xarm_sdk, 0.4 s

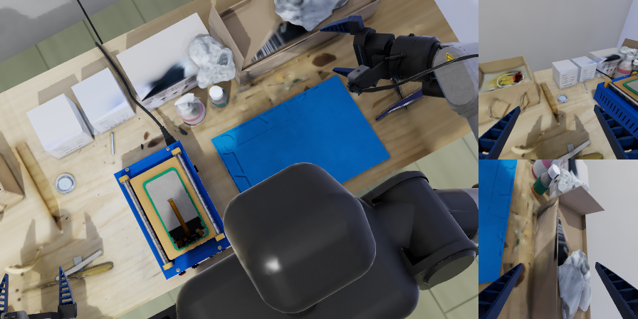R 366 -349 169, 62 51 -59, 68 2 73, 101. L 248 406 203, 90 -37 -24, -38 -92 0, 101. Camera 77 45 1381, 15 -8 -99, -49 -87 0
right.set_servo_cartesian([365.6, -349.3, 168.5, 129.1, -19.9, 114.2])
right.set_gripper_position(850)
left.set_servo_cartesian([248.3, 405.8, 203.4, 178.9, -76.1, -21.5])
left.set_gripper_position(850)

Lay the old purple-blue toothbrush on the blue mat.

right.set_servo_cartesian([347.7, -342.6, 133.7, 139.4, 2.8, 139.2])
